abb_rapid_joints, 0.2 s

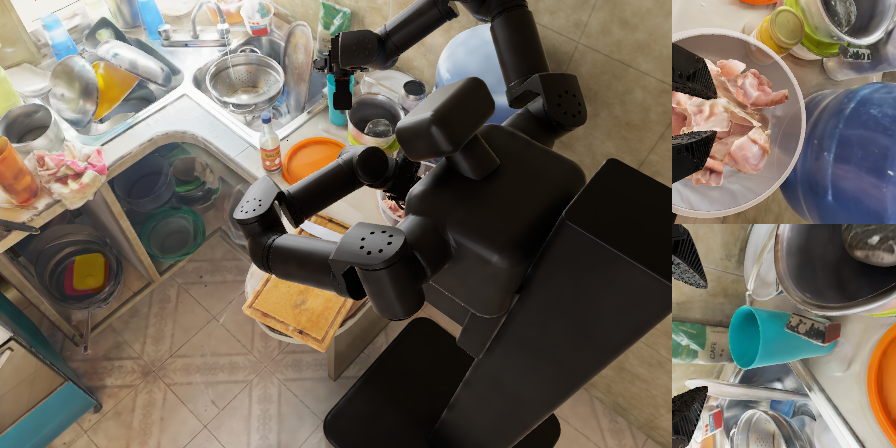R joints -121 -33 144 -99 12 29 60, 612 -337 217, 47 -50 -73, 73 68 0, 90. L joints -69 13 -90 -119 109 50 56, 224 -187 127, 17 -54 -83, -95 -30 0, 29. Camera -212 580 1222, 39 -42 -82, -74 -68 0
T_ROB_R: MoveAbsJ [-121.1,-33.1,144.0,-99.4,12.5,29.3,60.5], vmax, fine, tool0;
T_ROB_R: g_MoveTo 90.3;
T_ROB_L: MoveAbsJ [-69.4,12.7,-89.7,-119.3,109.4,50.0,55.9], vmax, fine, tool0;
T_ROB_L: g_MoveTo 28.8;

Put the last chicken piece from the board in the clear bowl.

T_ROB_L: MoveAbsJ [-66.7,9.5,-91.8,-114.9,101.0,48.7,50.7], vmax, fine, tool0;
T_ROB_L: g_MoveTo 0.0;
